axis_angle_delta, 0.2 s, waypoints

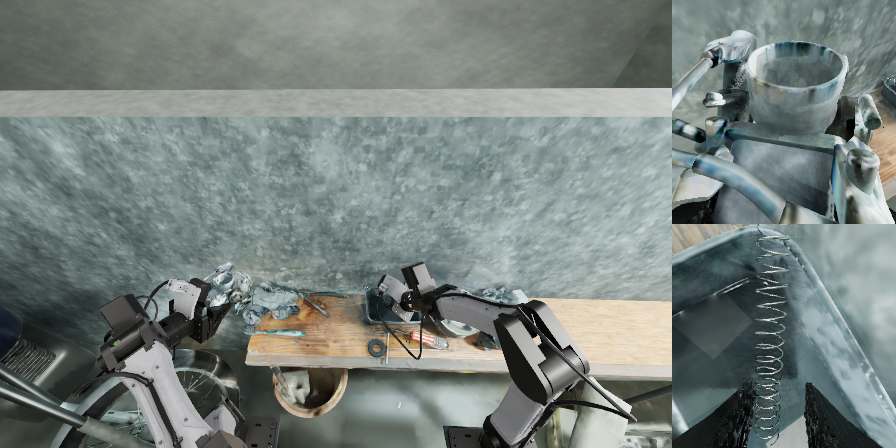R 353 -103 35, 38 37 -85, 84 -51 16, 31. L 227 351 249, 78 -38 -49, -42 -91 4, 54. Camera -88 40 869, 68 5 -73, 4 -100 -2

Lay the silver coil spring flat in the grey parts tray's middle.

right position: 0.3 0.5 -0.8; rotation: -0.49 0.45 0.75 0.6; gripper: 3.2
left position: 0.0 0.0 0.0; rotation: -0.16 -0.38 -0.91 0.6; gripper: 1.4
